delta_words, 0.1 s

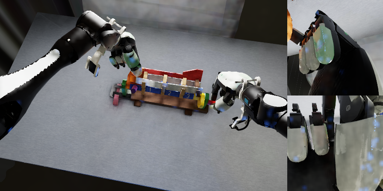R 231 703 283, -66 75 -3, -20 -22 -96, 14, tips 39 92 67, 42 56 74, 24 77 -1, 40 74 -13, 55 71 -26. L -16 641 368, 69 58 -42, -5 63 78, 10, tips 21 -89 80, 23 -55 84, 15 -74 14, 32 -73 3, 49 -72 -7. Camera 750, 0 92 40, 100 0 0

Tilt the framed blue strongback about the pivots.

R left 5 tipaway 0 close 14r500500500l500500500 L close 10t500500500r500500500
